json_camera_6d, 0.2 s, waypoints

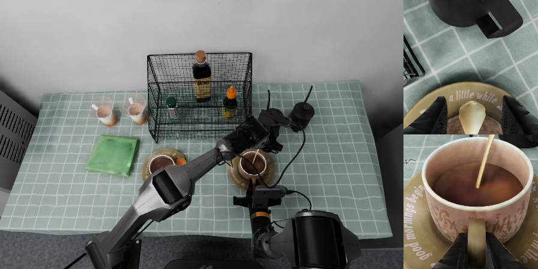R 173 163 824, 3 -57 82, 100 -2 -5, 11. L 200 26 832, 31 16 94, 86 37 -35, 36. Camera 873, -5 -43 -90
{"right": {"position": [0.173, 0.163, 0.824], "rotation": [-0.044, -0.821, -0.570, 0.998, -0.017, -0.053], "gripper": 0.011}, "left": {"position": [0.200, 0.026, 0.832], "rotation": [0.404, -0.914, 0.019, 0.861, 0.374, -0.345], "gripper": 0.036}}

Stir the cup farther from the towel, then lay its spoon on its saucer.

{"right": {"position": [0.173, 0.163, 0.824], "rotation": [-0.043, -0.820, -0.571, 0.999, -0.018, -0.049], "gripper": 0.000}, "left": {"position": [0.199, 0.026, 0.835], "rotation": [0.409, -0.912, 0.021, 0.860, 0.377, -0.343], "gripper": 0.000}}
